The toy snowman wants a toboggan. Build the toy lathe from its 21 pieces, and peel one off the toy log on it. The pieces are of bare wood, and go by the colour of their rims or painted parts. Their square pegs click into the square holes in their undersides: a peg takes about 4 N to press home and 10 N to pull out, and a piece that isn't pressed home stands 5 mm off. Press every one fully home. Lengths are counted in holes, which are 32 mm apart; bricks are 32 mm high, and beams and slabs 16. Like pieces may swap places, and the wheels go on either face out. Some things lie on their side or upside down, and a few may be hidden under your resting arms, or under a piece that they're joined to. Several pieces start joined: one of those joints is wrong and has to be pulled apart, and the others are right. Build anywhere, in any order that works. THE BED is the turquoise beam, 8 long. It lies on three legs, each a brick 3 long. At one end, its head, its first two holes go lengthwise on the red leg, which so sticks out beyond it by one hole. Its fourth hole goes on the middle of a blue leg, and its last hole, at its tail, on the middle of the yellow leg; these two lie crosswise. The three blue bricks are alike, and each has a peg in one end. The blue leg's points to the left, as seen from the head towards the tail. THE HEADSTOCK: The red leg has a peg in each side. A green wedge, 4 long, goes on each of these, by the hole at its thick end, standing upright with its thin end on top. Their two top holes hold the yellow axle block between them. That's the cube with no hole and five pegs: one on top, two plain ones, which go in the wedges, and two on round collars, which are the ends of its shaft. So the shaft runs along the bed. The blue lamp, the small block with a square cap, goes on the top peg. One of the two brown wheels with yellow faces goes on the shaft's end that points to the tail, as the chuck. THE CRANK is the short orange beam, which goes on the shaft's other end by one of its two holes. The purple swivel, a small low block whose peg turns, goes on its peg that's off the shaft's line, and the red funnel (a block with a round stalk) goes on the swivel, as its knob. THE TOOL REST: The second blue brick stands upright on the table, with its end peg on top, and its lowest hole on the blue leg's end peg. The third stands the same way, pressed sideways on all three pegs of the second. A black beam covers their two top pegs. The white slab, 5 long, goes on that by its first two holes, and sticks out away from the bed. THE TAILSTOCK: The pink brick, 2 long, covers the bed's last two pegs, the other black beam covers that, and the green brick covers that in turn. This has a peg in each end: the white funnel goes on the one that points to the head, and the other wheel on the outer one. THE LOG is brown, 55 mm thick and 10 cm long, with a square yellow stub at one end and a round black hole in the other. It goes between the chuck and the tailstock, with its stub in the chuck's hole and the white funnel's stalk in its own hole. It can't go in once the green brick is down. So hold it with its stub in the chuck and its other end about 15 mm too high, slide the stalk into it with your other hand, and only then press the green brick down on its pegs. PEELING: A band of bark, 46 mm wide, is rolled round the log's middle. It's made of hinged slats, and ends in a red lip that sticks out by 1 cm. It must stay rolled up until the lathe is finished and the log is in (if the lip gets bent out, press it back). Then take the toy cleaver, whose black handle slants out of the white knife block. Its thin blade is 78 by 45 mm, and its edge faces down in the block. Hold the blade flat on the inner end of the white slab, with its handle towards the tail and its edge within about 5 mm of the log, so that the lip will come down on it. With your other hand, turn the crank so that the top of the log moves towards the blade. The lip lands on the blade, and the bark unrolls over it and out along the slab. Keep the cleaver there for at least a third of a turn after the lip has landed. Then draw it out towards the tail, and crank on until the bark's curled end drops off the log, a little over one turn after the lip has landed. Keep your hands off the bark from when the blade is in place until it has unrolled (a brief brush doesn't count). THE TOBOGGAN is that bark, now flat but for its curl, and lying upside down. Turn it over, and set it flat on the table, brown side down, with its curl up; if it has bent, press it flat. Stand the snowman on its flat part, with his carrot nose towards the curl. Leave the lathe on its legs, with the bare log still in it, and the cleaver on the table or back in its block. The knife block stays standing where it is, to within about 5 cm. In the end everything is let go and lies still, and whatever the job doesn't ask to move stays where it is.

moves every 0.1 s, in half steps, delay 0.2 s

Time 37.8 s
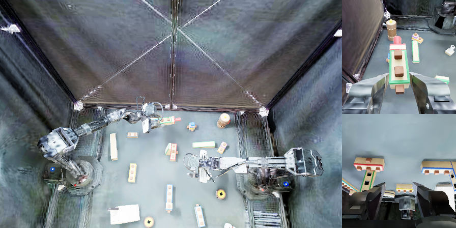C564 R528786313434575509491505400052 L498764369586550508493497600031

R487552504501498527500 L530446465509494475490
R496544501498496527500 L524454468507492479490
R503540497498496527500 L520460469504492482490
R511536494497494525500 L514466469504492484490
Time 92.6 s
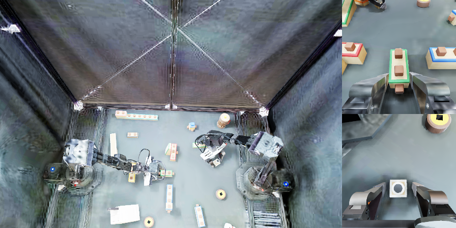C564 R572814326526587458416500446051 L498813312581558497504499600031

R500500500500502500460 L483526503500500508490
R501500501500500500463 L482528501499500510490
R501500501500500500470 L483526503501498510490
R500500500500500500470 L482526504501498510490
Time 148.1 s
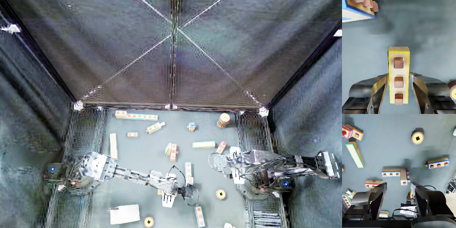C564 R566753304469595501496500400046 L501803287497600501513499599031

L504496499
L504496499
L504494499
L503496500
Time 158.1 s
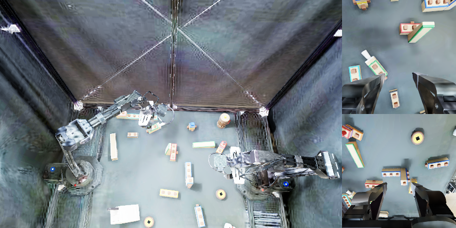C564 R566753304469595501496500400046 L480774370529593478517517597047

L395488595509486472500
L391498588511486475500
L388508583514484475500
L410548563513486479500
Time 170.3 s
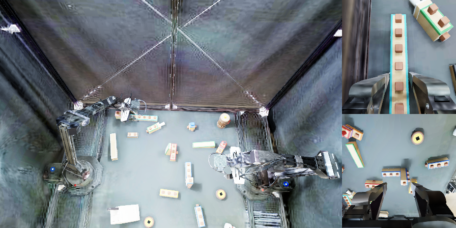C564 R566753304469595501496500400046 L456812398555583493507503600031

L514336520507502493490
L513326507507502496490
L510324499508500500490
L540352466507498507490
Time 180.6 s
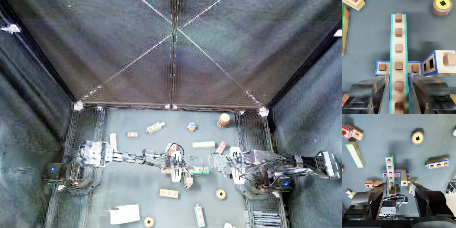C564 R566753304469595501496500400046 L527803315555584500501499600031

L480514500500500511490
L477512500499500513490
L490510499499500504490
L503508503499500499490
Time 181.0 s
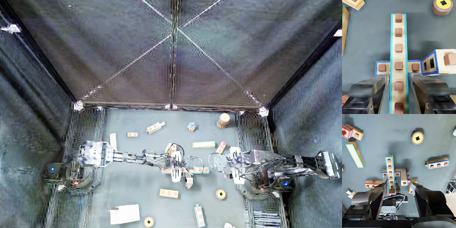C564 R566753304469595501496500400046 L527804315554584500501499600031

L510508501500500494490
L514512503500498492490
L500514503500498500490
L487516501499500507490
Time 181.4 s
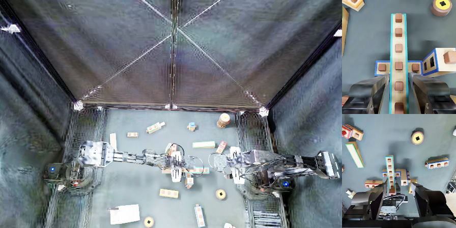C564 R566753304469595501496500400046 L528804315556583500502499600031

L476516501499500513490
L472512503498500516490
L484512504500500508490
L503506506500500500490
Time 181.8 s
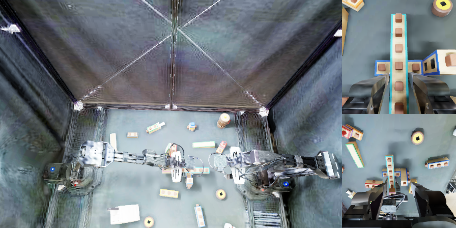C564 R566753304469595501496500400046 L527805315555584500502499600031

L510506507500498494490
L516508507500498492490
L504506507500498497490
L489510508500498506490
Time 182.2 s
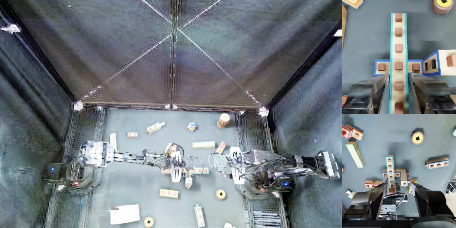C564 R566753304469595501496500400046 L527805315555583500502499600031

L479510507500500511490
L473510507498500516490
L484508507500498508490
L499506510500498500490
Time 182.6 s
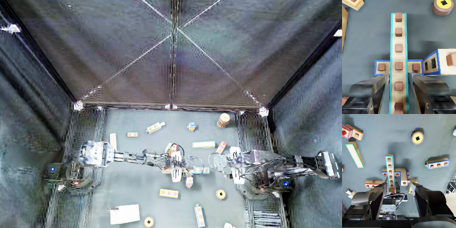C564 R566753304469595501496500400046 L527805315555584500502499600031

L507508510500498494490
L513508510499498493490
L510510510500498494490
L500508503500498500490
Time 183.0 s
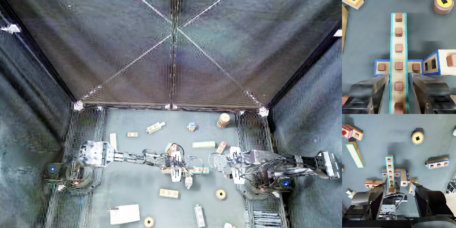C564 R566753304469595501496500400046 L528805315555583500502499600031

L490512499500498506490
L486514494500500508490
L486510494500500508490
L487510496500500508490
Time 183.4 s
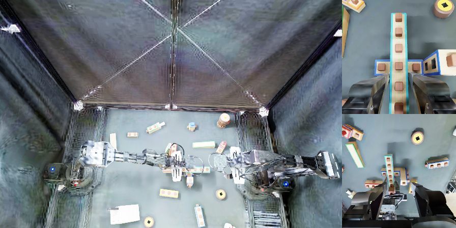C564 R566753304469595501496500400046 L529805316557582500501499600031

L489508497499500507490
L489508497
L489508497
L500500500500500500490
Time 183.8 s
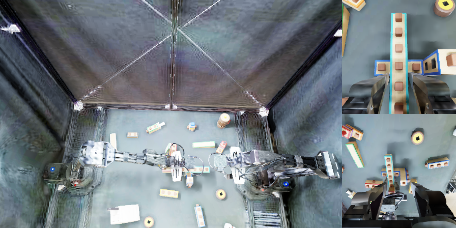C564 R566753304469595501496500400046 L528805316556583500501499600031

L500500500
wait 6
L494508500500500503490
L492516497500500506490
L489524500500500506490
L487528501500500506490
L484534498500500508490
L480540500500500511490
L480544500500500511490
L476548498500500511490
L477546500500500511490
L479546498500500511490
L479544501500500511490
L479544501500500511490
L479544501500500511490
L479544498500500511490
L479544498500500511490
L479544501500500511490
L479542501500500511490
L479544501500500511490
L500500500500500500490
hold
L497502500
hold
hold
hold
L496504501
L497504500
L497504500
L497502503
L497504500
hold
hold
L497504500
hold
L497504500
L497490500
L497474500
L496448501
L497422500
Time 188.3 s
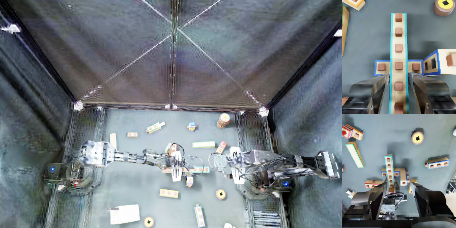C564 R566753304469595501496500400046 L528805316555584500501499600031

L487398496496490499490
L476382490493480501490
L479414484491464508490
L487450479491452514490
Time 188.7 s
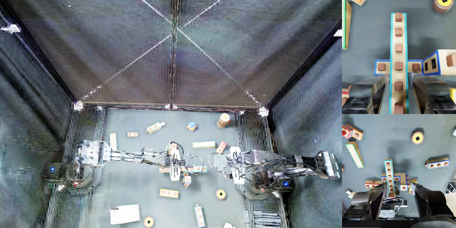C564 R566753304469595501496500400046 L523799316549587501498501600031

L493474482496446516490
L494488486498442516490
L494496497503440514490
L496494501507438510490
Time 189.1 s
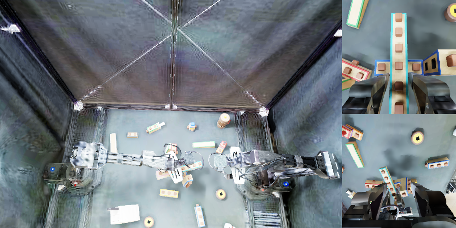C564 R566753304469595501496500400046 L518793313537592510466504594031

L497488506513438504490
L497486506516438502490
L497478506518438496490
L499474507520438492490
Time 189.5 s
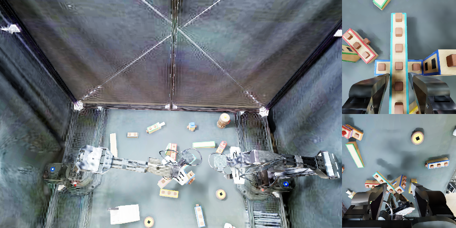C564 R566753304469595501496500400046 L515793313523594525431497572031

L499472510521440487490
L499470510524440485490
L504492510523446483490
L508512509523452483490
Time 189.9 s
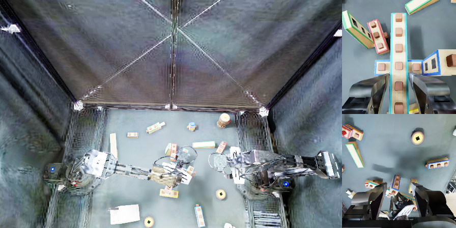C564 R566753304469595501496500400046 L514791313512590542408494539031

L499528507516472487490
L487530507510490493490
L480528508504500496490
L476520510
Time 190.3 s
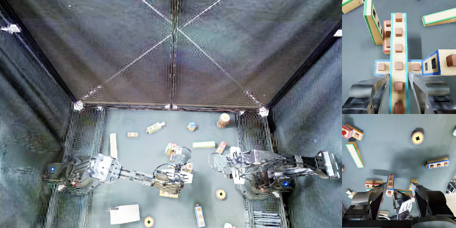C564 R566753304469595501496500400046 L513794314507584553401499514031

L480504508
L487490507503500494490
L494480506504500493490
L501476504503500492490
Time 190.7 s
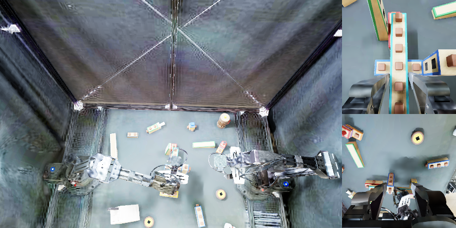C564 R566753304469595501496500400046 L508802315505584554401497515031

L503474503501500493490
L503476503503500494490
L504474501503500494490
L503474503503500494490
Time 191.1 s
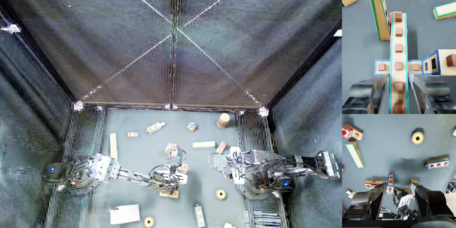C564 R566753304469595501496500400046 L508802315506584554401498514031

L504474501501500493490
L504476501501500493490
L506474503501500493490
L506474503501500493490
L504474501501500493490
L503474503503500494490
L506474503501500493490
L506474503501500493490
L503474503503500494490
L503474503503500494490
L506474503501500493490
L503476503503500494490
L503476503503500494490
L506474503501500493490
L503476503503500494490
L503476503503500494490
L504474501501500493490
L506474503501500493490
L503476503503500494490
L503474503499498493490
L500472503494496491490
L499472504497496491490
L503474506500496492490
L503476509500498494490
L503476509500498494490
L504476507501498493490
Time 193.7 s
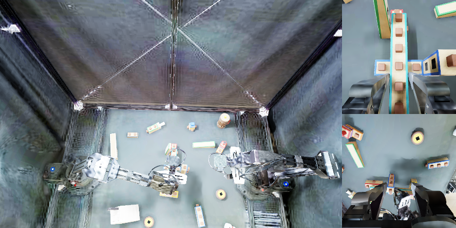C564 R566753304469595501496500400046 L507802314506585552401499513031

L504474510501498493490
L504474510501498493490
L504474510501498493490
L504474510501498493490
L503476509503498494490
L504474510501498493490
L503480509
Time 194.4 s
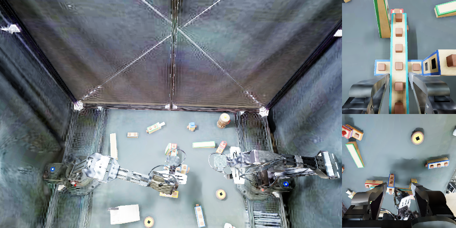C564 R566753304469595501496500400046 L507802314506585552401499513031

L501486507
L503486509
L503486509
L503486509
L501486507
L501486507
L503488506
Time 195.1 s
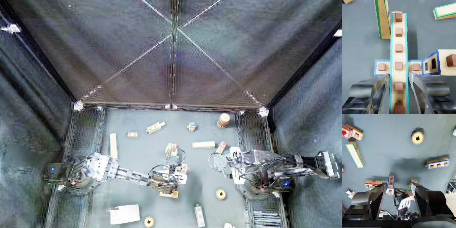C564 R566753304469595501496500400046 L507800314507585552401500513031

L501490504
L503490506
L500490506
L500490506
L501490504
L501490504
L503494506
L503498506
L501502504
L500506506503500500490
L500508506
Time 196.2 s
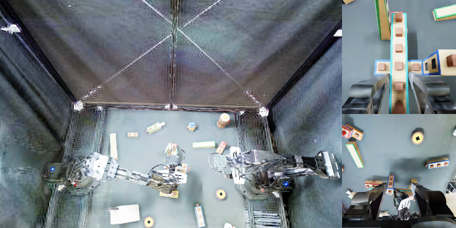C564 R566753304469595501496500400046 L507800314508585552401501513031

L500510506
L500514506
L499518504500500503490
L497516506
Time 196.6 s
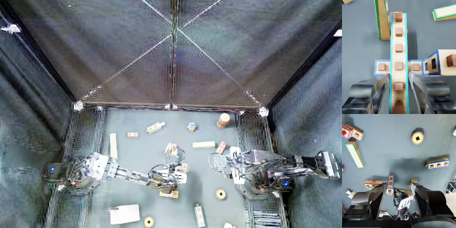C564 R566753304469595501496500400046 L508801314508585552401502513031

L497516506
L497516506
L499514504
L496516504
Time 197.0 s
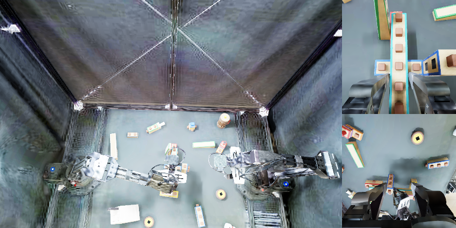C564 R566753304469595501496500400046 L508801315509585552401502513031

L497514503
L497512503
L497512503
L497510503
L497510503
L497510503
L497510503
L500508503
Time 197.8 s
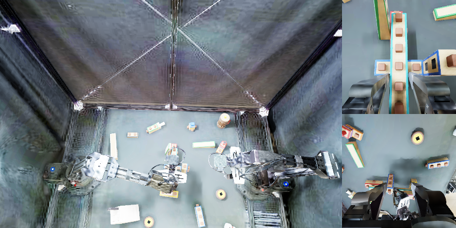C564 R566753304469595501496500400046 L508801315508585552401502513031

L497506503
hold
hold
L500494500
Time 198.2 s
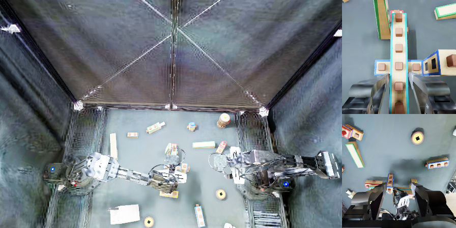C564 R566753304469595501496500400046 L508802315507585552401501513031

L501488501501500499490
L501482501
L503478500501500496490
L503474500
L504470499501500493490
L506466497500500492490
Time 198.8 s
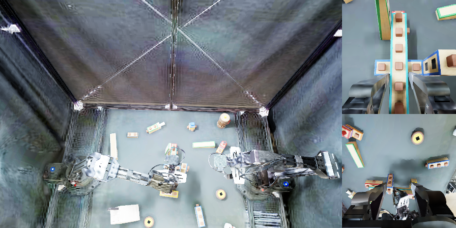C564 R566753304469595501496500400046 L507802315507585553401500512031

L504468496499502493490
L503474494
L501476496
L501478493
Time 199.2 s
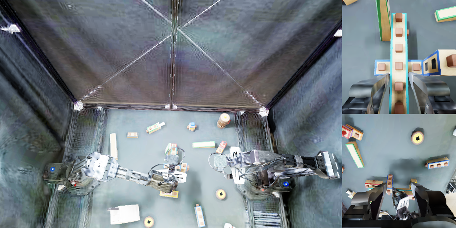C564 R566753304469595501496500400046 L507801316507584553401501512031

L501480493500500494490
L504484493500502494490
L504488496
L504490493
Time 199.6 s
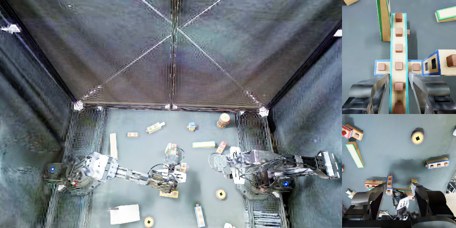C564 R566753304469595501496500400046 L507801316507584553401501512031

L504492493
L503496494
L504498496
L504498496
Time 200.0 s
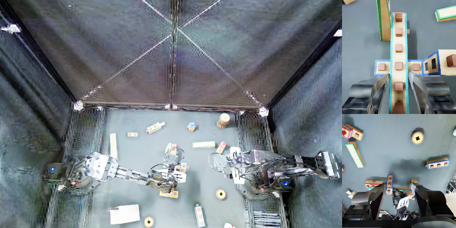C564 R566753304469595501496500400046 L507802316508584553401501512031

L503496494
L503496494
L500496494
L500496494
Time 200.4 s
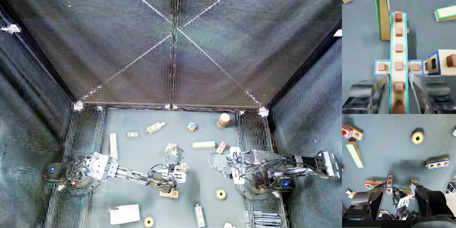C564 R566753304469595501496500400046 L507803316509584553401502513031

L501496496
L501494496
L500496494
L501494493
L501494493
L501494496
L501494496
L501496496
L501494493
L501494493
L501494496
L501494496
L501494496
L501494496
L503494494
L501494496
L501494496
L501494496
L501494496
L501494496
L501496496
L499492493497498500490
L496492490493498501490
L494492491491496503490
L494490491490496501490
L496490496493496501490
L496492499496496501490
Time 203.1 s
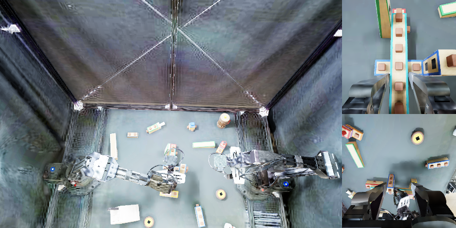C564 R566753304469595501496500400046 L506803314506586551401501511031

L496496501499496501490
L494500503500496503490
L503502500499498499490
L513506496496500493490
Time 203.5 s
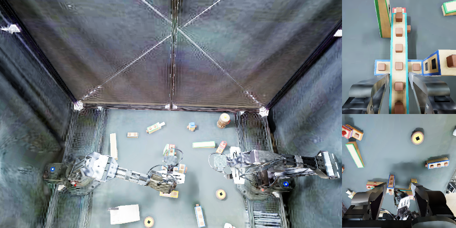C564 R566753304469595501496500400046 L504803314504586550401499510031

L520506492494504491490
L520510492494504491490
L506508494497502497490
L492510500499498504490
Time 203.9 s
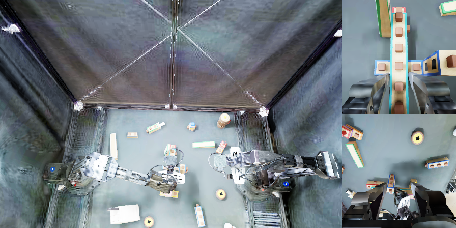C564 R566753304469595501496500400046 L506803313507587549401502511031

L480510503500496508490
L476512507503494511490
L487512501500496506490
L500516494497500500490
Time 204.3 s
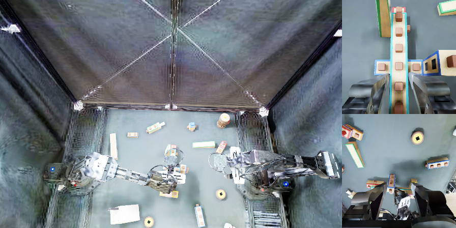C564 R566753304469595501496500400046 L506803313507587549401502511031

L510518490496502496490
L514518489494504494490
L503516492497502500490
L487512496499498507490
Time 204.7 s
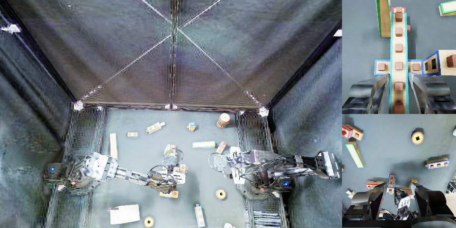C564 R566753304469595501496500400046 L506803313508587549401503510031

L477514500501496510490
L475514500501496513490
L486516497499498507490
L499516493496500501490
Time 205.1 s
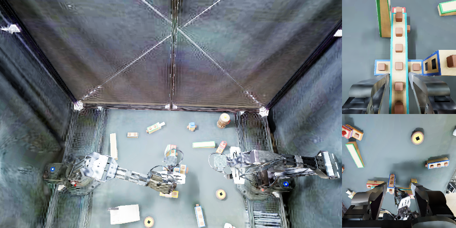C564 R566753304469595501496500400046 L506803313507586550401503510031

L509518489494504497490
L511518489494504494490
L500518492497502500490
L489514494500498506490
